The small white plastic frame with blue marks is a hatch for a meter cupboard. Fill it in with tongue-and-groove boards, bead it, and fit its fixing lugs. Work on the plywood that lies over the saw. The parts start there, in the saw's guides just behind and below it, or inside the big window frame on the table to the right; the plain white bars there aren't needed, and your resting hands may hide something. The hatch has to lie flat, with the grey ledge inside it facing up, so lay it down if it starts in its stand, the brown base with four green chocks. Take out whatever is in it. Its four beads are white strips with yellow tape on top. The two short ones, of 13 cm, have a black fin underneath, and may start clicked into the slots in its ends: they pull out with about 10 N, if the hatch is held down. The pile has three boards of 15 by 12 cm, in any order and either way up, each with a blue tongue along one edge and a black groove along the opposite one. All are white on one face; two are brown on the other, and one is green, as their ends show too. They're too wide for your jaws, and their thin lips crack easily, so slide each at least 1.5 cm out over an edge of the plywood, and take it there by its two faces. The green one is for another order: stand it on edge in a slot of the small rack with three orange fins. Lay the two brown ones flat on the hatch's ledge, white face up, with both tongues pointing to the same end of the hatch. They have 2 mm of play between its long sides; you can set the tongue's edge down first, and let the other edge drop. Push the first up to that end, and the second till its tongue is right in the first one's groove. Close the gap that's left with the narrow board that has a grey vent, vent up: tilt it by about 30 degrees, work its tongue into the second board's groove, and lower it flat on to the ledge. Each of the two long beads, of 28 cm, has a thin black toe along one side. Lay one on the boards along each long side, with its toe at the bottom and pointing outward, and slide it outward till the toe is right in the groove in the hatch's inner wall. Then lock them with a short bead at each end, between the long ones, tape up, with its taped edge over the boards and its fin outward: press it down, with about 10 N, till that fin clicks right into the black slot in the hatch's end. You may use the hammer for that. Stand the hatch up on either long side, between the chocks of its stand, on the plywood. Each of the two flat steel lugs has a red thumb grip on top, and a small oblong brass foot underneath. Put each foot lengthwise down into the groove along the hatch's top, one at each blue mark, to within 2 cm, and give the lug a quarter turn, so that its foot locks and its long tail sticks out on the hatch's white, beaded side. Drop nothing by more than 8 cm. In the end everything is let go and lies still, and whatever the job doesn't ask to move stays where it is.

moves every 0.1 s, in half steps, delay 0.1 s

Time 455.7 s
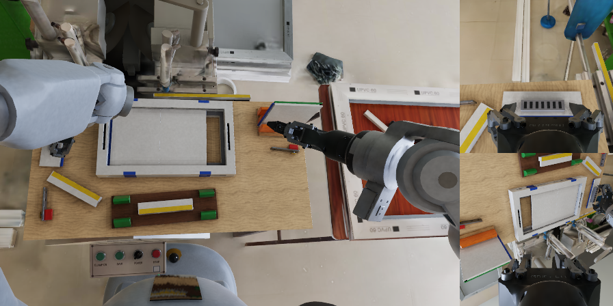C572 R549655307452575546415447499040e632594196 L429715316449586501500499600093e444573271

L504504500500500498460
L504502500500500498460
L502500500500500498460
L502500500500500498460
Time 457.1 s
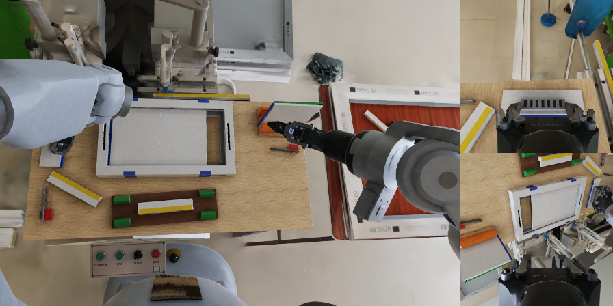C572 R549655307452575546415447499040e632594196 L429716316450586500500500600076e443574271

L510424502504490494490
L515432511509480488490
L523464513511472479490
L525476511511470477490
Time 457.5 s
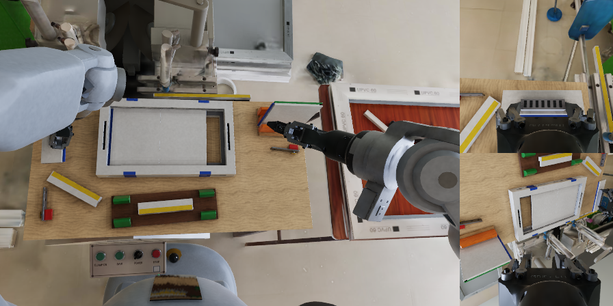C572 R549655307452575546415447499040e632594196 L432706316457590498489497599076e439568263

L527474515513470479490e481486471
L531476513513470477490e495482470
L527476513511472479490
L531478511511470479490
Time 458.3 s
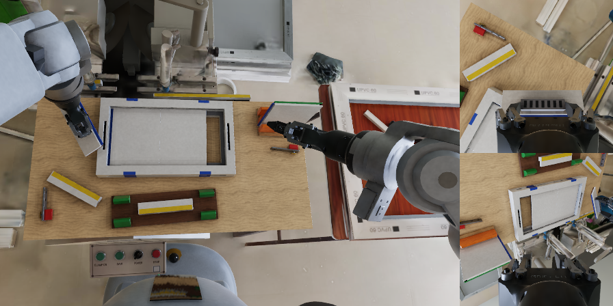C572 R549655307452575546415447499040e632594196 L448697319492600501446495584076e432563252

L538486498505470480490e507488478
L542486496503470480490e519486479
L538488498503468480490
L538490496501468480490
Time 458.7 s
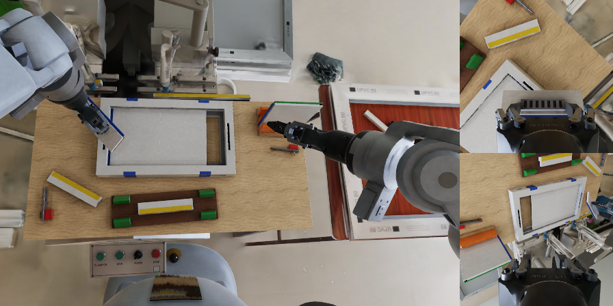C572 R549655307452575546415447499040e632594196 L457695319506600504430502571076e431561248

L540492494499468480490
L542492494497468482490
L540494494497470482490
L538494494495470482490
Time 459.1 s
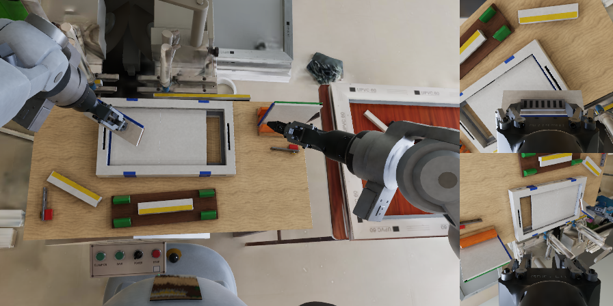C572 R549655307452575546415447499040e632594196 L468692319522597507415516550076e432560245

L536496492493468482490
L536498494491468482490e482506503
L536500494489470482490e470510507
L542500494485470481490
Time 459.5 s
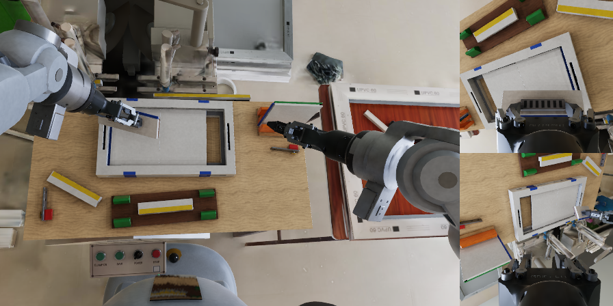C572 R549655307452575546415447499040e632594196 L476691319534594510409530527076e431559244

L542500494485472483490
L538502498485472485490e481512517
L536502498483472483490e463518520
L544500498481474481490
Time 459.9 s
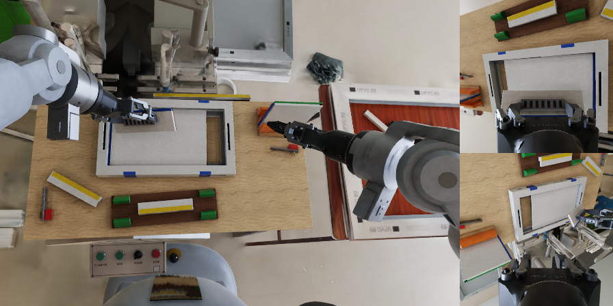C572 R549655307452575546415447499040e632594196 L485691318545589509410544503076e429561247

L542500500479474483490
L538502500479474483490e467524528
L532504500477474483490e445532529
L540500498477476481490
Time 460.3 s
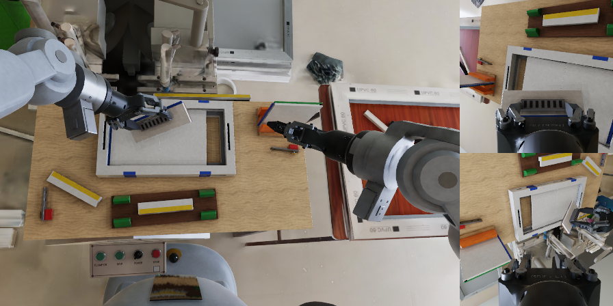C572 R549655307452575546415447499040e632594196 L493691318555584506419554477076e425564252

L540500498477476483490
L536504496475476485490e465532530
L532506496473478485490e447542533
L538500498473478483490
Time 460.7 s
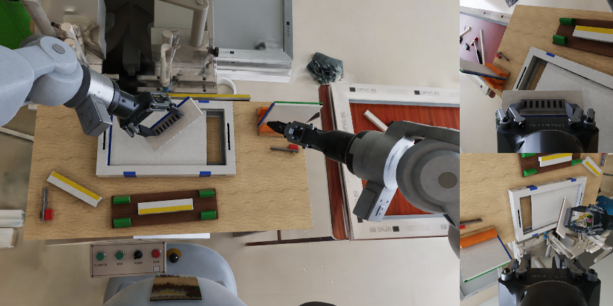C572 R549655307452575546415447499040e632594196 L500691318564577503433557453076e420570257

L538500500475478485490
L534504498473478485490e461542528
L534506496473480485490e447552531
L536500498473478483490
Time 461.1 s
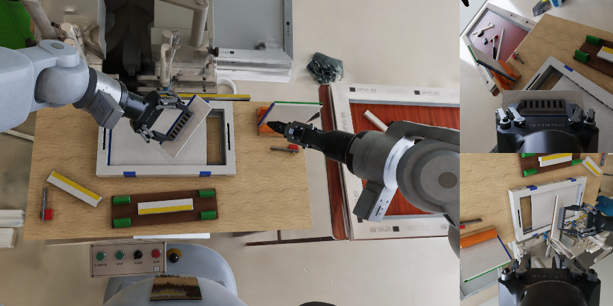C572 R549655307452575546415447499040e632594196 L507692317571571501447553434076e415575262

L538500498471480485490
L534506498471480487490e477540527
L532508502473478487490e473544525
L534504500471478487490
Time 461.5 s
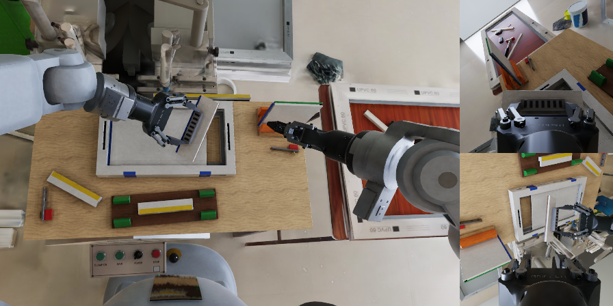C572 R549655307452575546415447499040e632594196 L515693317579562499467540415076e410584268

L532508500471480489490
L530512505471478489490
L528516503471478489490e489538525
L528516503472478491490e489540523
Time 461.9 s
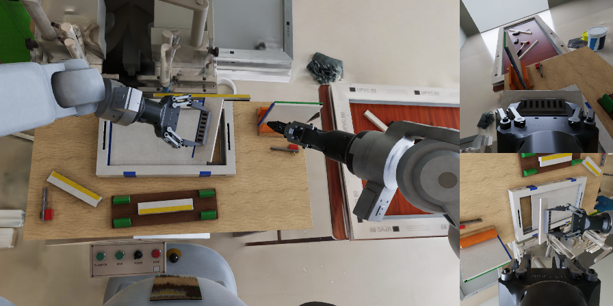C572 R549655307452575546415447499040e632594196 L520694318583556500484525405076e408589272

L528512507472478491490
L520506503484488493490
L510512504492494496490
L508514504494496496490
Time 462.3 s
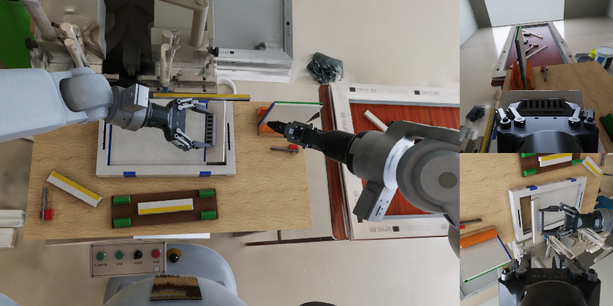C572 R549655307452575546415447499040e632594196 L525698318586551502499507400076e407596276

L508516504496496498490
L508514502496496498490
L508510500
L506510502496498498490
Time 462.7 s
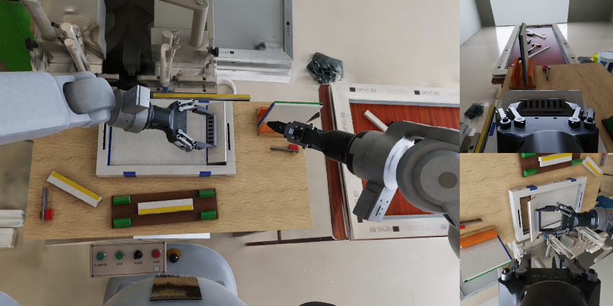C572 R549655307452575546415447499040e632594196 L526701319586551503502503400076e407598278

L508508504e496516508
L506510502498498498490e494518506
L506508502498496498490
L504504502
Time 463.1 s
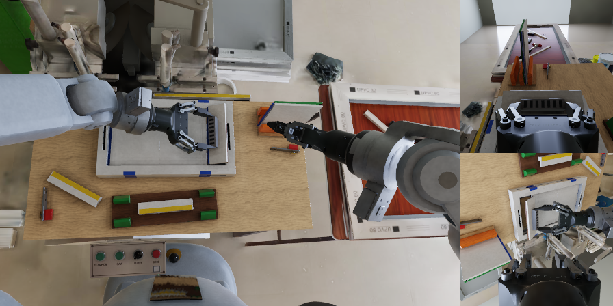C572 R549655307452575546415447499040e632594196 L527703319586550503504501400076e407601280

L504498498
L504498498
L504498498
L504498500
L504498500
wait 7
L502504502506500498490
L506506504512502497490
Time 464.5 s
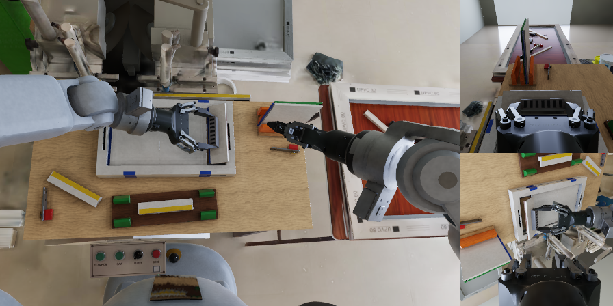C572 R549655307452575546415447499040e632594196 L527703319587550504504500400076e407601280

L504510498508502500490
L500512496
L498512496
L498512496
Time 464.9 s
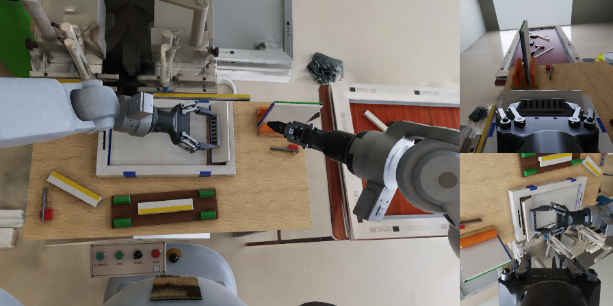C572 R549655307452575546415447499040e632594196 L528704320587548506504506400076e408602281

L498510496
L498512494
L498510494492500500490
L498510494484500501490
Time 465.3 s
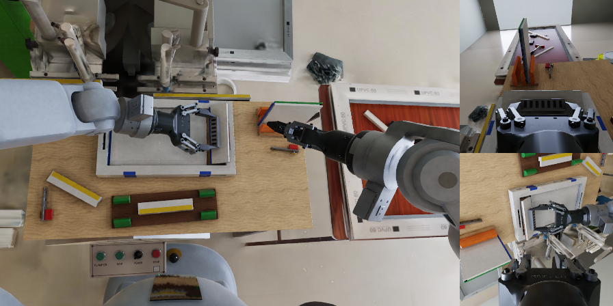C572 R549655307452575546415447499040e632594196 L528706319587548506504505400076e408603282

L498506502492500500490
Le494508500
hold
hold
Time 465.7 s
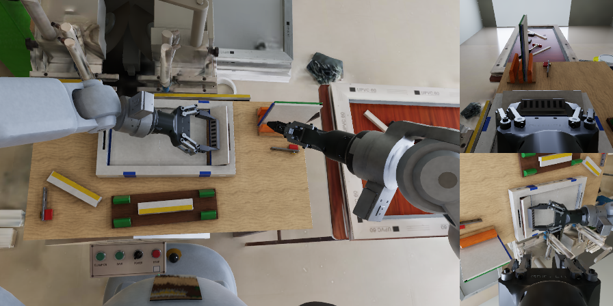C572 R549655307452575546415447499040e632594196 L528707319587549503503500400076e408604282

hold
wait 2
L498504500
L498510500
L500512502
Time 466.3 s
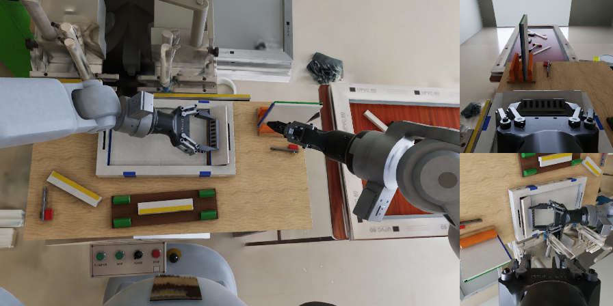C572 R549655307452575546415447499040e632594196 L528707319587549503503500400076e408605282

L500512502
L500508502
L500506500
L500506500
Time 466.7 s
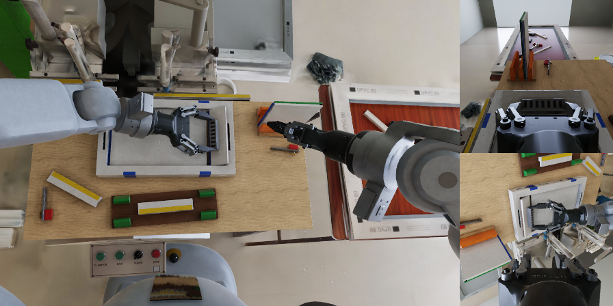C572 R549655307452575546415447499040e632594196 L528709319587548503504500400076e408606283

L500506500
L498504500
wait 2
L498502500
L494502500
L494502500
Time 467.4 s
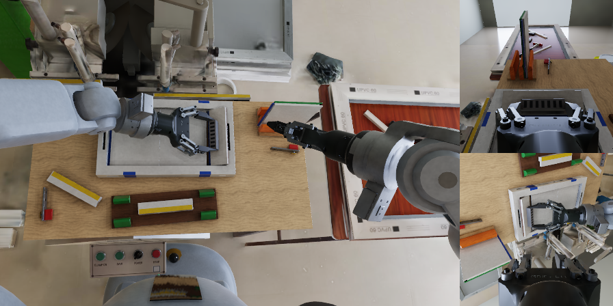C572 R549655307452575546415447499040e632594196 L528710319587549503503500400076e408607283

L494500500
L494500500
L492500500
L496500500498500506490
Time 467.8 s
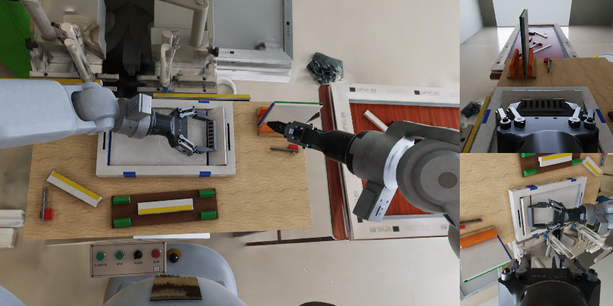C572 R549655307452575546415447499040e632594196 L527710319587549503503500400076e408606283

L498500500499500512490
L502502500501500516490
L502502500501500516490
L502502498499500514490
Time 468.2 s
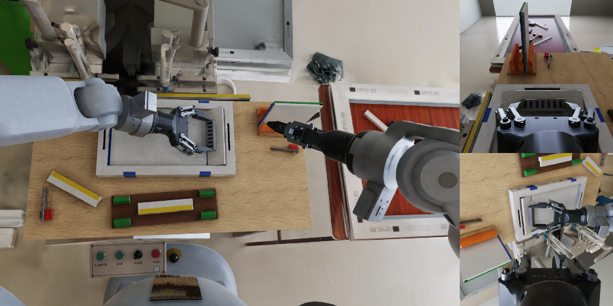C572 R549655307452575546415447499040e632594196 L526710319583556503504500400076e410603282

L500502500499500514490e512484497
L500502500501500514490
L502502500501500514490
L502502498501500516490
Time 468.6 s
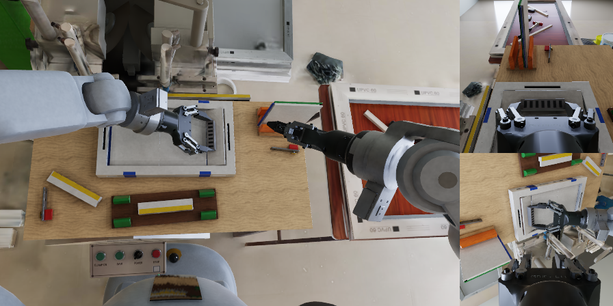C572 R549655307452575546415447499040e632594196 L526711319577564503504500400076e413599282

L502502500499500516490
L500502500499502514490
L500502500501502512490
L500502500501500512490
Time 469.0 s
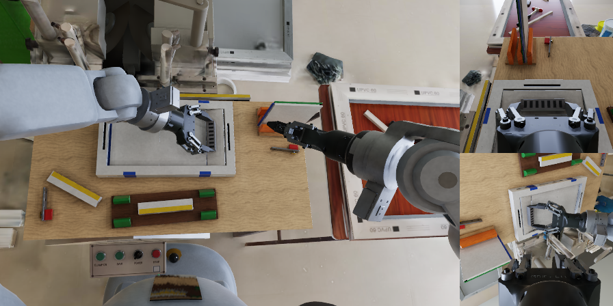C572 R549655307452575546415447499040e632594196 L527712319570572502503499400076e418594282

L500502500501500512490
L500502500501500512490e512492499
L500502500501500512490e512494501
L500502500499500512490
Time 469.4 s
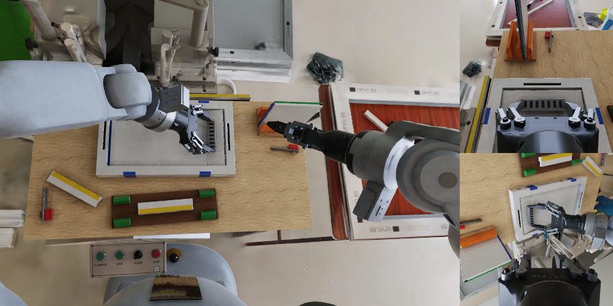C572 R549655307452575546415447499040e632594196 L526712319564577502504500400076e422592282

L500502500499500514490
L500502500501500514490
L500502500501500512490e510498504
L500502500501500512490e506504506
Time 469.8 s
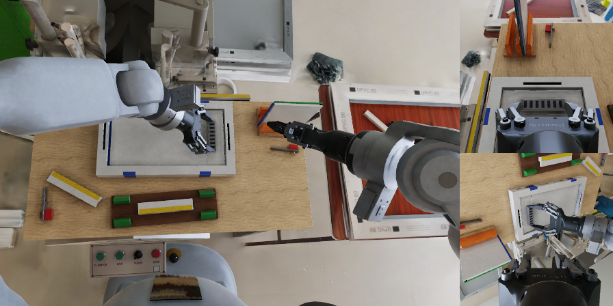C572 R549655307452575546415447499040e632594196 L527713319556583502504500400076e426590282

L500504502499500512490
L498502500500500508490
L496500500
L496500500e486510503
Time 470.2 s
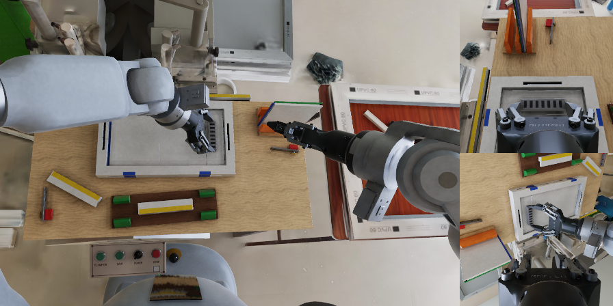C572 R549655307452575546415447499040e632594196 L527713319551586502504500400076e428590282

L496502500e486512503
hold
hold
L498502498500500500514
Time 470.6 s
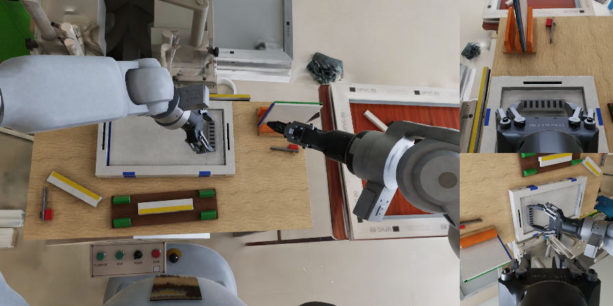C572 R549655307452575546415447499040e632594196 L526713319551586502504500400076e426591283

L498502498500500500512
L498500498498500500510
hold
hold
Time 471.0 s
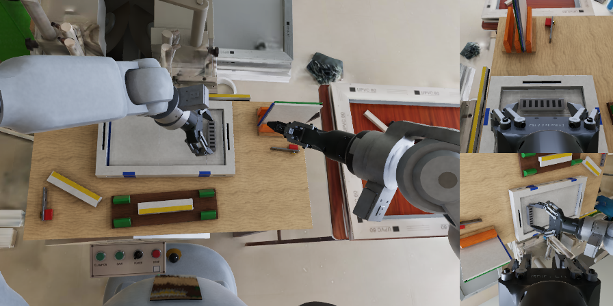C572 R549655307452575546415447499040e632594196 L526713319551586502504500400087e426591283

hold
hold
L500476500
L500450500
L504432504
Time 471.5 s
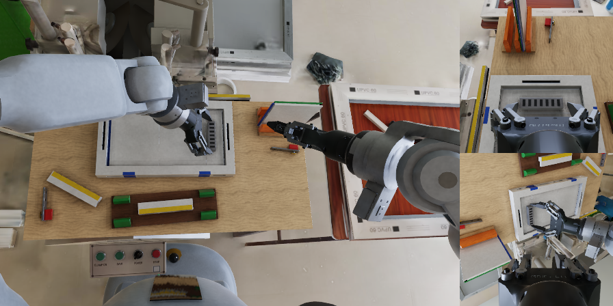C572 R549655307452575546415447499040e632594196 L525712319550586501504498400087e426590282

L504434502e479482477
L502462502e483494489
L502486504
hold
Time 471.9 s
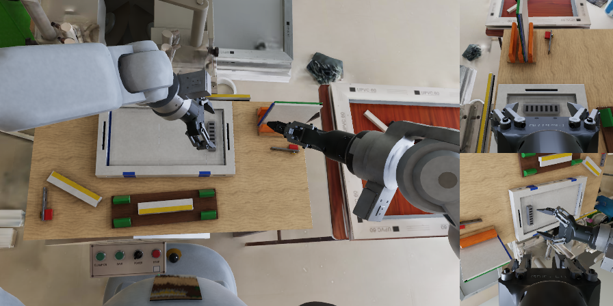C572 R549655307452575546415447499040e632594196 L526701319551586501504499400087e423586278

hold
L472502505500500502460
L443506513500500504460
L427508516498498506460
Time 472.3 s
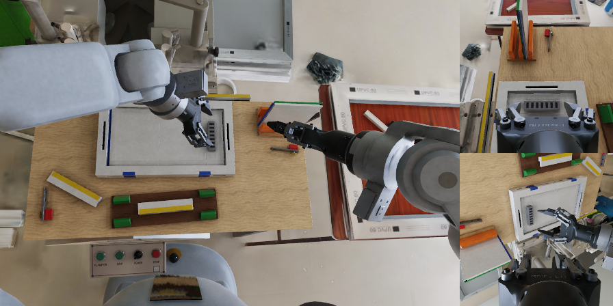C572 R549655307452575546415447499040e632594196 L522701320550587501504499400067e421586277

L458504506498498504474
L458504510498498502486
L441506515498500504494
L427506522498498506500
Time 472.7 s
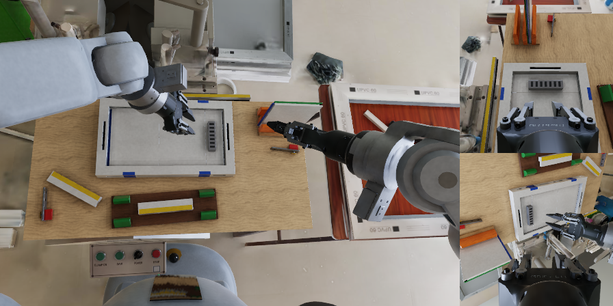C572 R549655307452575546415447499040e632594196 L511703322547588500504498400033e417586275

L461500514
L459500516498498504500
L441502519498498506500
L427502528498496506500
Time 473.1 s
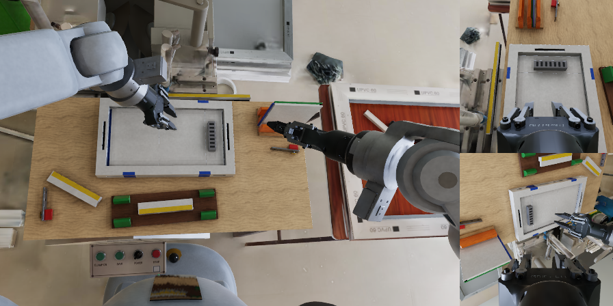C572 R549655307452575546415447499040e632594196 L500704324544590499505496400032e413586273

L459500516
L459498516498498504500
L443498513496500506500
L427498522496498508500
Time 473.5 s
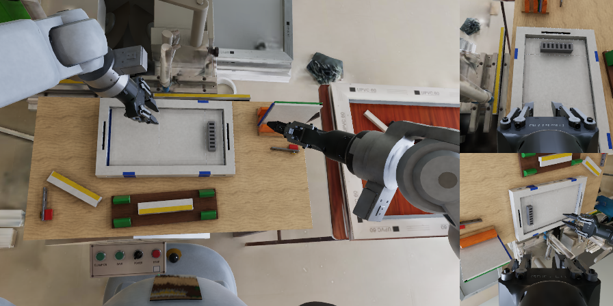C572 R549655307452575546415447499040e632594196 L489704327541591497506494400032e410586271

L457496516
L456496510498500506500e486504493
L438496503496502508500
L428494505496498508500
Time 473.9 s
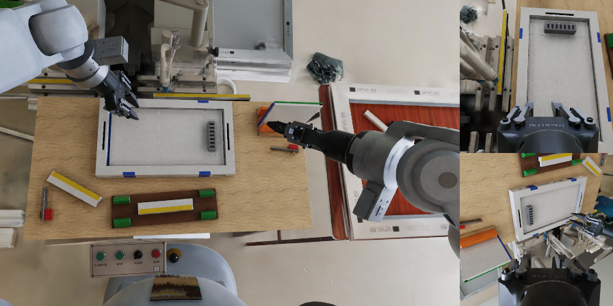C572 R549655307452575546415447499040e632594196 L477704329536593494505492401032e408586270

L458496504498498506500
L458498498498498506500
L441500489494500508500
L427500487492500510500
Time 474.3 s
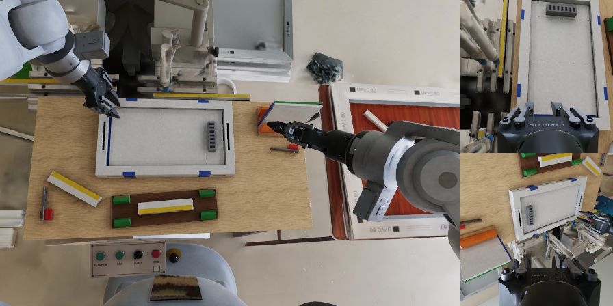C572 R549655307452575546415447499040e632594196 L466703328531595492507489401032e406586268

L456498496496498506500e484504491
L456500498498496504500e477508489
L444504493494498506500
L430508491492496508500
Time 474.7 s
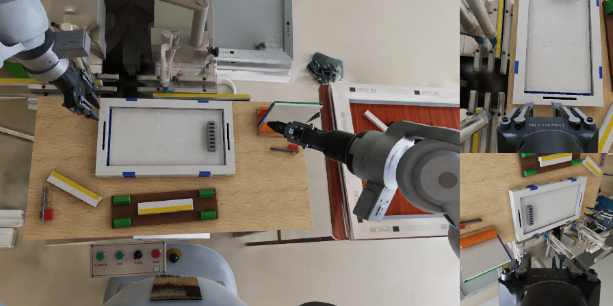C572 R549655307452575546415447499040e632594196 L455704326526596488508486401032e403587265

L458502498498498504500
L456506504498496504500
L440510507496496508500
L424514510494494508500
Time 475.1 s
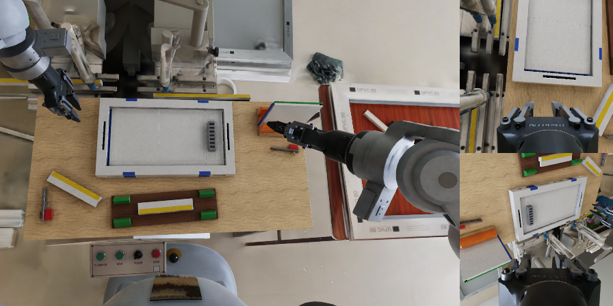C572 R549655307452575546415447499040e632594196 L444705326522597486511483402032e401587265

L456508506496496504500e486516503
L459512514498496504500e486518507
L451514522498496506500
L433518529498494508500
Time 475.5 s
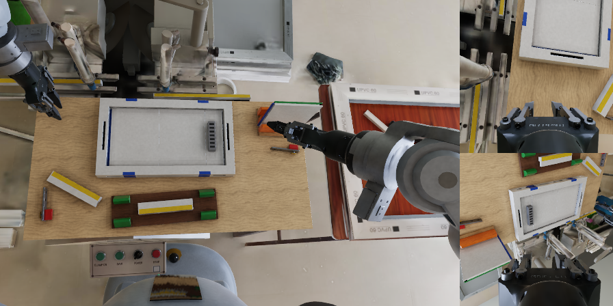C572 R549655307452575546415447499040e632594196 L433708328518597483514481403032e400590266

L459512520500496506500
L463512524502496506500
L451518532502498506500
L438524539500498508500
